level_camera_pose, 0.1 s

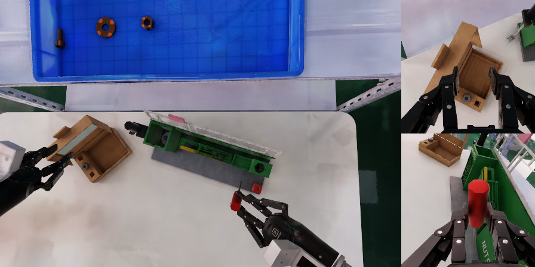R 16 687 -91, -77 37 52, 41 -32 85, 21. L -422 646 26, 19 83 52, 92 4 -40, 39. Camera 870, -11 99 11, 99 11 0
R504672227423537552541468585021 L394662256519583552592504460039

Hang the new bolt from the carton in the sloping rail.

R508670229423537552545474585000 L394670251518585549593501464040
